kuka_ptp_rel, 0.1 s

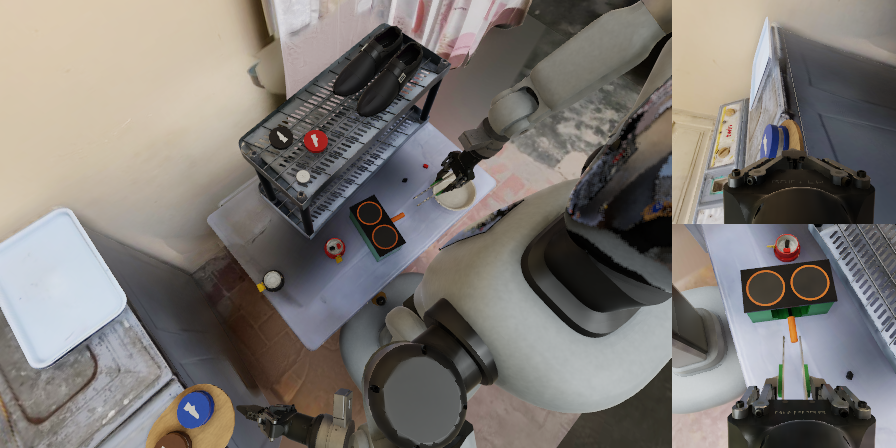R joints 63 33 -152 127 57 -15 -6, 246 -252 204, 8 30 -95, 96 -27 0, 37. L joints 157 -68 -38 -127 20 21 -51, 116 492 284, 73 61 -30, -8 -36 -93, 0. Camera 88 256 1091, 27 -21 -94, -62 -79 0

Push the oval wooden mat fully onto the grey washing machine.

R: GRIP(34.6)
L: PTP_REL {A1 0.29, A2 0.34, A3 -0.39, A4 -0.44, A5 -0.38, A6 -0.25, A7 0.49}
